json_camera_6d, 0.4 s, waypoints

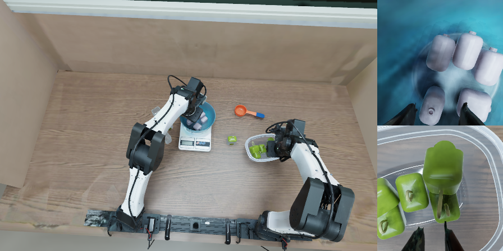R 367 109 893, 1 17 98, 100 5 -1, 16. L 16 -43 958, 15 26 96, 84 48 -26, 35. Camera 928, 0 -46 -89
{"right": {"position": [0.367, 0.109, 0.893], "rotation": [0.050, -0.983, 0.174, 0.999, 0.048, -0.015], "gripper": 0.016}, "left": {"position": [0.016, -0.043, 0.958], "rotation": [0.525, -0.839, 0.144, 0.838, 0.480, -0.259], "gripper": 0.035}}

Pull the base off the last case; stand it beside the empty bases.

{"right": {"position": [0.367, 0.085, 0.876], "rotation": [0.042, -0.993, 0.115, 0.999, 0.039, -0.025], "gripper": 0.017}, "left": {"position": [0.017, -0.052, 0.943], "rotation": [0.524, -0.843, 0.119, 0.837, 0.484, -0.256], "gripper": 0.035}}
